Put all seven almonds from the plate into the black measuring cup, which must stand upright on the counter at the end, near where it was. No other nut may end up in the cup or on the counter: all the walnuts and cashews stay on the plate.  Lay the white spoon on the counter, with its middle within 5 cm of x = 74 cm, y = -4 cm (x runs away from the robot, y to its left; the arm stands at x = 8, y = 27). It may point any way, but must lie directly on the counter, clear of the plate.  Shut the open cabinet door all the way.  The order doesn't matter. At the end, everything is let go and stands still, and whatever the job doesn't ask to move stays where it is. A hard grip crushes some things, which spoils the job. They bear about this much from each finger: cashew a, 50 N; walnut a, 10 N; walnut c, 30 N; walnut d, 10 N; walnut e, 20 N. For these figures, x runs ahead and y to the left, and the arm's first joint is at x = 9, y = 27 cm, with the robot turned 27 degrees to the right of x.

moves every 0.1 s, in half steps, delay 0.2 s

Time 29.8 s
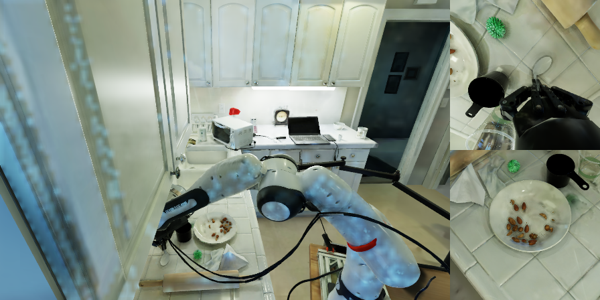C524 R435695418501600500427500431017e540588379

hold
hold
hold
hold
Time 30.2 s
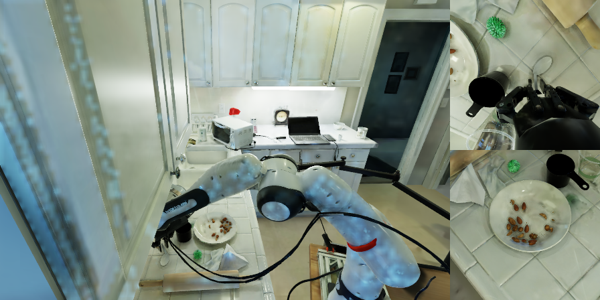C524 R435695418501600500427500431027e540588379

hold
hold
hold
hold
R506474502
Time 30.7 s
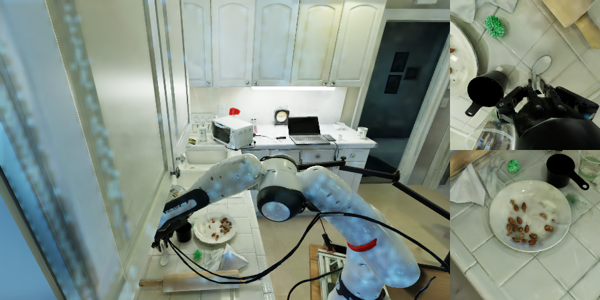C524 R434695418500600500428500431027e540588379

R506446502
R523424512500486500490
R542408520498472499490
R567414529498458496493
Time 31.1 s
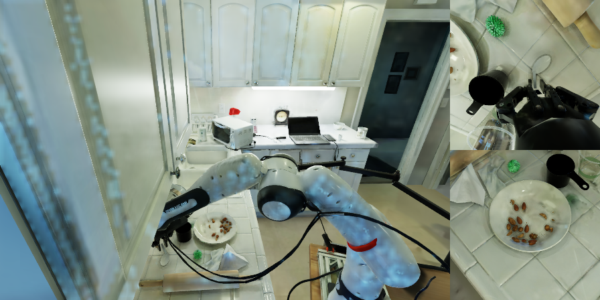C524 R434693418499600501428500431026e541587379

R587422534496450495500
R601444539494446494500
R608462538494444494500
R584476521493458496500
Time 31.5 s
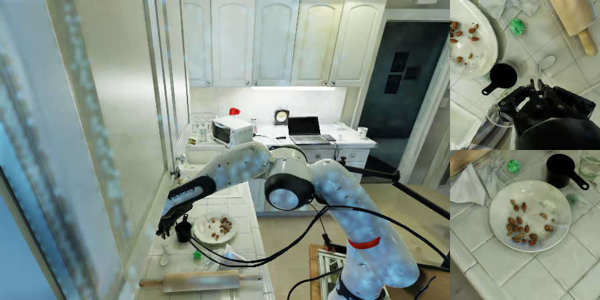C524 R440681425498600503443501418017e547578380

R581486521495458497500
R580490523496454500500
R565492518497462501500
R569492525496458502500
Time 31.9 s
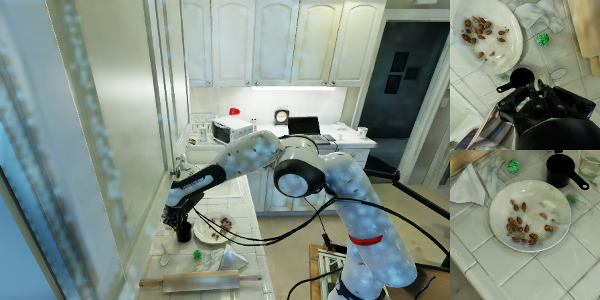C524 R452680430501600501461502408017e553571382

R576492530496454502500
R561492523496462502500
R568498527496460502500
R571502531496454502500
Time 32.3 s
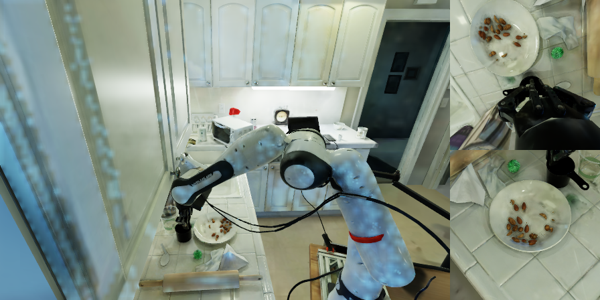C524 R462681435501600501478501402017e557567383

R557502522498462503500
R561508527498460503500
R567514529499456502500
R554508523499462502500
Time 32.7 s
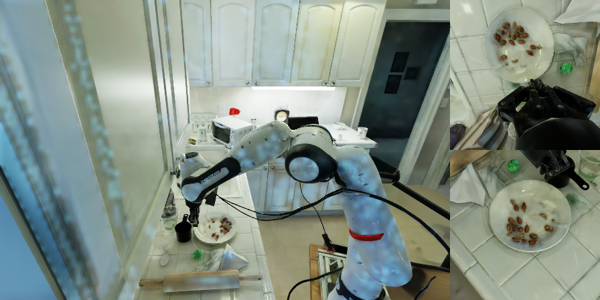C524 R470683440501600501495501400017e561564385

R559512526498460503500
R563514531498456503500
R553510524498462503500
R552510526498464503500
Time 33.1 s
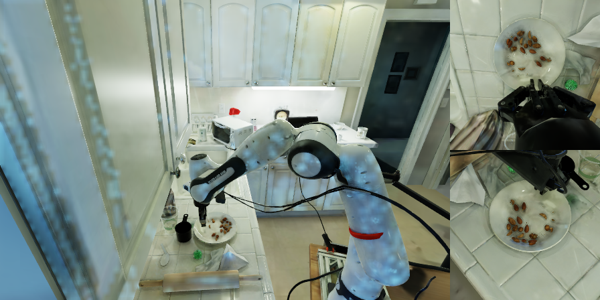C524 R479687445501600501514500401017e564563387

R547508523498464503500
R544508521498466503500
R538504519499470502500
R526506514499478502500
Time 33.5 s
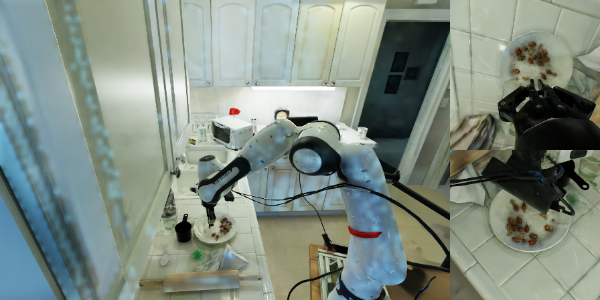C524 R486691449501600500529500404017e566562389

R518506509498482503500
R510506506498486503500
R510508506498488503500
R507510507500490504500
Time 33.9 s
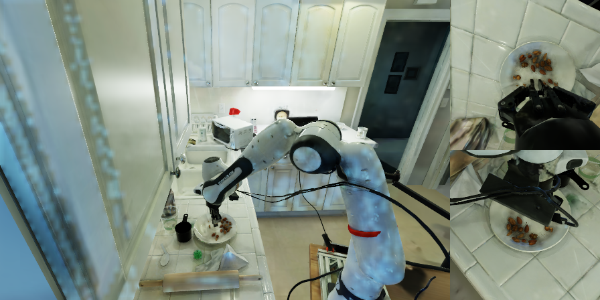C524 R490693450502600500537499407017e567562390

R506512509500490504500
R505512510498490503500
R504508509498490503500
R498504511498492503500
